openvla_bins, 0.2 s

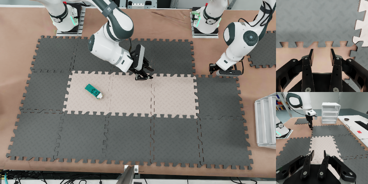R 70 -98 893, 76 31 57, -14 94 -32, 42. L 493 -126 1061, -1 32 95, -100 -4 0, 42. Camera 1041, -1 -32 -95

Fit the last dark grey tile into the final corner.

128 128 128 128 128 128 123 141 131 128 128 126 127 123
